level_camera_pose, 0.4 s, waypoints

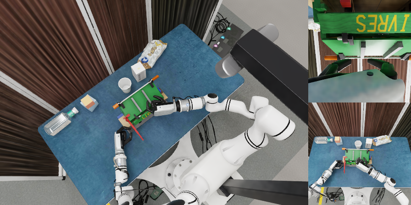R -16 1023 378, -59 27 76, -79 -1 -62, 33, tips -9 73 130, -9 128 136, -15 88 81, -33 87 76, -52 92 73. L -117 1119 236, 79 0 62, -61 10 78, 0, tips -8 89 131, -5 112 139, 6 89 89, 23 90 84, 42 97 82. Camera 1201, 0 94 33, 100 0 0
R496756344441527576421499438033t500500500i500500500m500500500r500500500l500500500 L471780309579500562439510578000t500500500i500500500m500500500r500500500l500500500

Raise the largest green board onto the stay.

R493757345441528576421500438033 L471780309579500562438510578000
